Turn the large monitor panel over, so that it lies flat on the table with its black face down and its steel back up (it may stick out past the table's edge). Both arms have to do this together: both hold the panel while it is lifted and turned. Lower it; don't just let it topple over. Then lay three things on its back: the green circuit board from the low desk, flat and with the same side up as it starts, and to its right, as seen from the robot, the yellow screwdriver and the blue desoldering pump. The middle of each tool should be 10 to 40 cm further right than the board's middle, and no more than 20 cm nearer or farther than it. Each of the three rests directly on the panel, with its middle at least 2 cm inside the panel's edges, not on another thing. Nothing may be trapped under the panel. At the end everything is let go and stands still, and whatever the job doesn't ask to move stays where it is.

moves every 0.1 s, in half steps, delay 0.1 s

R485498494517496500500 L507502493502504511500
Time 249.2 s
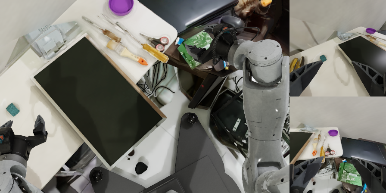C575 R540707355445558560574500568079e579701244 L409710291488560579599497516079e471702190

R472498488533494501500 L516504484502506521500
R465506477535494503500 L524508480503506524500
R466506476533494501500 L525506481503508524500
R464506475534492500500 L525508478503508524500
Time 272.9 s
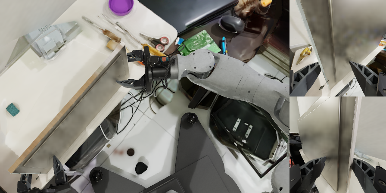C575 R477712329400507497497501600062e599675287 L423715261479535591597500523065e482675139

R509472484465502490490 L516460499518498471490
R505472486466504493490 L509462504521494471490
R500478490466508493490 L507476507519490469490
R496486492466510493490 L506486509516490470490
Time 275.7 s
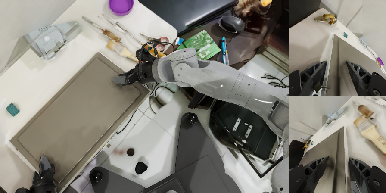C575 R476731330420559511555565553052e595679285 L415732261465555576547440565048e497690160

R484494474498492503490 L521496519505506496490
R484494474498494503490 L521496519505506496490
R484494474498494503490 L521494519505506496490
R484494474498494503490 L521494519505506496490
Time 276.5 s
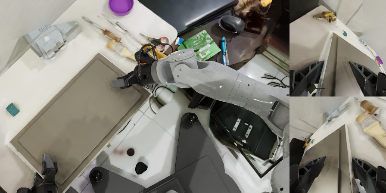C575 R476732328421560508555565553068e595679285 L416732261468555577547439564066e497690159

R507486517 L489488492504502501505
R513492524 L482490487e482492480
R505476518 L487478494e484492481
R499460512 L493470495
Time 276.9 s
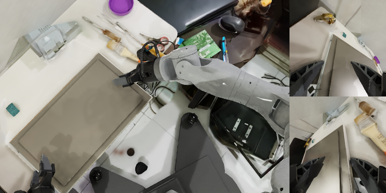C575 R478731329420560507554565553071e596678286 L415730260469554578548438562074e495689157

R504438512508498496500 L502448497504500505500
R518440515512496484500 L505430496507500510500
R536452533519492477494 L518430488515500518500
R550470543522492472495 L528434481521500522500e546446452
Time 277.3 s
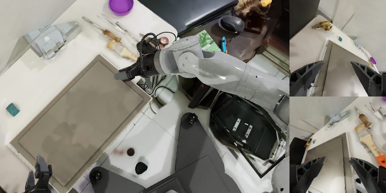C575 R480721332425565508557558558069e597674288 L415719259466549580551438559074e497687154

R560488550523492467492 L532462479514500515500
R557496548522492469495 L527478482507500510500
R559500551522492469493 L513488492504500505500
R560504547521492471495e509452526 L507496497
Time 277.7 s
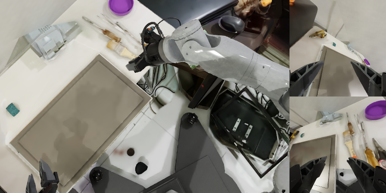C575 R491719341440579515563535569060e598667293 L420711255461537584558439554074e504679148

R537500531513496482500e509454521
R534500529512498484494
R535502530513496482495
R536502528513496482500
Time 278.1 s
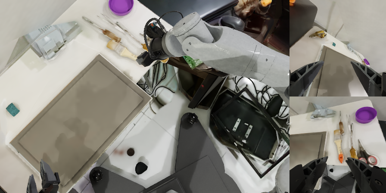C575 R499720347451585521564519575054e599661297 L420711255461537584558439554074e505678147

R528502522509498487500e504466515
R522502518508498489500e504462515
R522500518508498489500
R517498514506498492500
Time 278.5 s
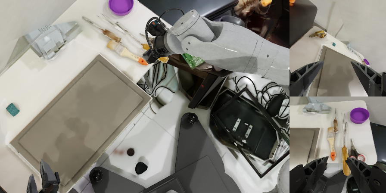C575 R504720350459588525563508577052e600656299 L420711255461537584558439554074e505678147

R516500512505500493500
R515502513505500493500e502470511
R515502510505498493500e501464513
R517498514505498493500
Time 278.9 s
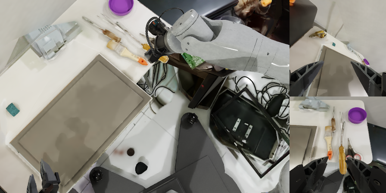C575 R506721352462589527563503578052e600653300 L420711255461537584558439553074e505678147

R512498511
R508500506
R507500505e499488504
R505502503e499488504
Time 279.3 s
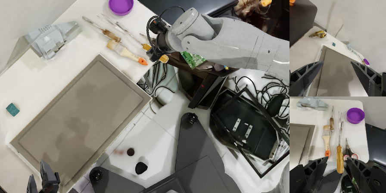C575 R508721353464589528562501578052e600650301 L420711255461537584558439553074e505678147

R505500503
R505500503
R503502502
hold
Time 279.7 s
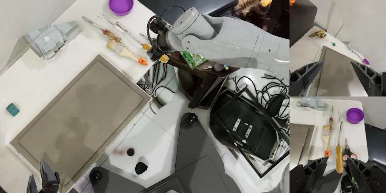C575 R508720353464589528562501578052e600649301 L420711255461537584558439553074e505678147

hold
hold
hold
hold
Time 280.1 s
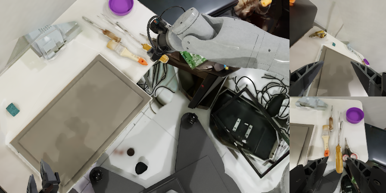C575 R508721353464589528562500578052e599649301 L420711255461537584558439553074e505678147

hold
R491524513501496498488
R481550523501492498488
R474564523498494499488
R475568522498496499494
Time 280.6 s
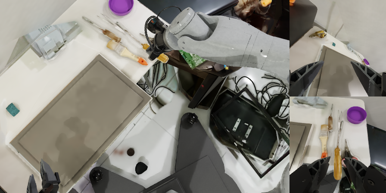C575 R506726357463589528560500580040e596650302 L420711255461537584558439553074e505678147

R480554515
R485540507e470502508
R492520501500500500463e484494506
R497506500500498500463
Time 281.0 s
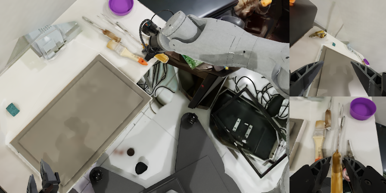C575 R502736360463589527559500581029e589653304 L420711255461537584558439553074e505678147

R497500500500500500477
R499500502501500498478
R497500498500500500478
R497470498
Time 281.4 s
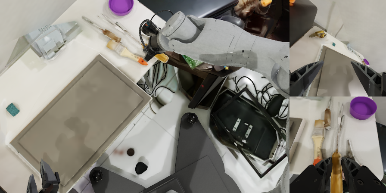C575 R502737360463589527559500581022e589652304 L420711255461537584558439553074e505678147

R498440499
R497422505
R498422506
R498452503
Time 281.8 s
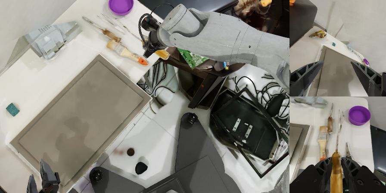C575 R502726359464589526559500581022e591649305 L420711255461537584558439553074e505678147

R498480506
hold
hold
R487500474
R472500449
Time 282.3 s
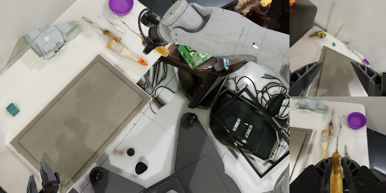C575 R502722359463589527559500581022e591647305 L420711255461537584558439553074e505678147

R461500431
R461500431
R459498430e488494506
R461500431e484490508
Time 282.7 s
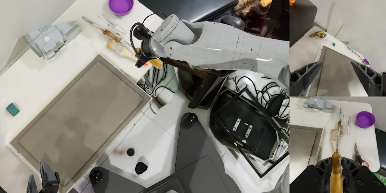C575 R495722347464589527560500580022e591649304 L420711255461537584558439553074e505678147

R462496436
R460496435
R461500431
R461502431
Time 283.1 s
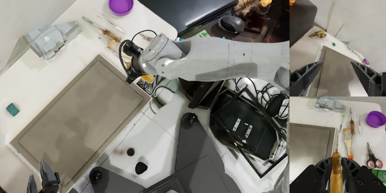C575 R488721335464589527560500580022e587649305 L420711255461537584558439553074e505678147

R462502432
R477502457
R483516468
R487526474
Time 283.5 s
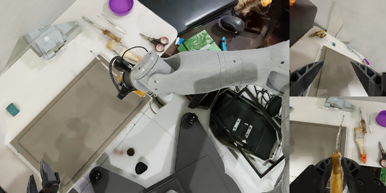C575 R482722324463589527559500581022e583652306 L420711255461537584558439553074e505678147

R486530468
R488526475
R489520480
R492516484
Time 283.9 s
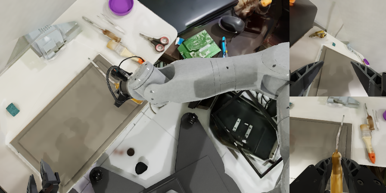C575 R480727319463589527559500581022e580654305 L420711255461537584558439553074e505678147

R494510491
R498510496
R500512500
R498514499
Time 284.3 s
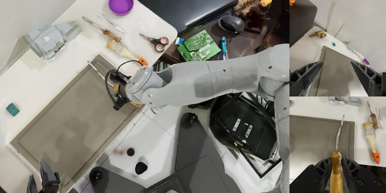C575 R479729318463589527559500581022e579656305 L420711255461537584558439553074e505678147

R498514499
R500514497
R500510497
R500506497
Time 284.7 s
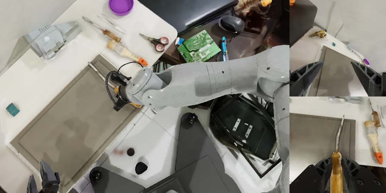C575 R479731318463589527559500581022e579657305 L420711255461537584558439553074e505678147

hold
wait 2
R498500499500500500515
R498500499500500500515
R500500500500500500512
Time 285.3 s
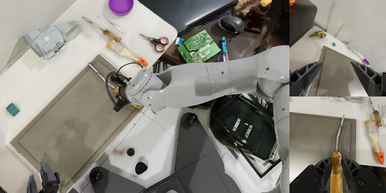C575 R479732318463589527559500581029e579657305 L420711255461537584558439553074e505678147

hold
hold
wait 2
R500488500
R500476500
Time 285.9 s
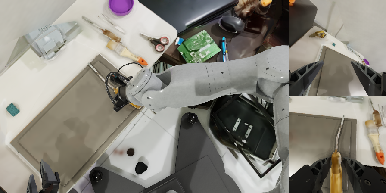C575 R479731318463589527559500581036e579656305 L420711255461537584558439553074e505678147

R505452503
R511436508
R533448523500508500500
R554468531498516499500
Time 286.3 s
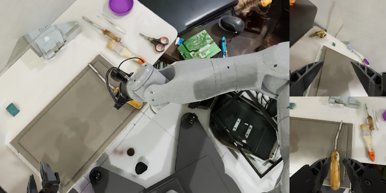C575 R481723318464589527560500580036e582653305 L420711255461537584558439553074e505678147

R563480532498518499500
R561490531498518499506
R565500533498518499506
R566504532498518499500e550504481
